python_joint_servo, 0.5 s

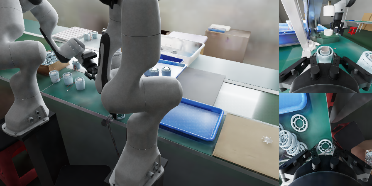R joints 38 8 8 -167 -15 175 115, 213 -63 9, 0 0 -100, -98 18 0, 52. L joints 47 48 -34 -121 -32 115 103, 428 211 22, -31 -87 -37, -94 34 0, 51. Camera -515 -587 744, 72 40 -57, 48 -88 -1
right.servo_j([0.657, 0.139, 0.132, -2.921, -0.267, 3.057, 2.015])
right.gripper.move(0.052)
left.servo_j([0.813, 0.832, -0.592, -2.109, -0.551, 1.998, 1.801])
left.gripper.move(0.051)

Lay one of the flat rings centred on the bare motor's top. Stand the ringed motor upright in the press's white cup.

right.servo_j([0.660, -0.390, 0.346, -2.961, 0.242, 2.577, 1.833])
right.gripper.move(0.012)
left.servo_j([0.881, 0.639, -0.695, -2.238, -0.629, 1.959, 1.771])
left.gripper.move(0.011)
